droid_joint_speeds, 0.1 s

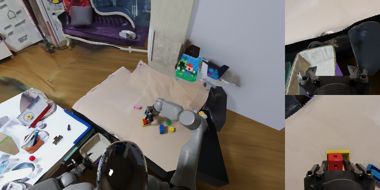R joints -129 -70 66 69 64 -3 -46, 598 -85 366, 6 36 -93, 98 15 13, 35. L joints 17 19 71 -133 -41 -3 -14, 309 311 346, 69 -28 -67, -60 -73 -32, 77. Camera -62 -54 1511, 65 0 -76, -2 -100 -1

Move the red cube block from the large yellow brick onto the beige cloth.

[0.23, 0.03, 0.01, 0.09, 0.05, -0.07, -0.20, 1.00, 0.00, 0.00, 0.00, 0.00, 0.00, 0.00, 0.00, 0.20]
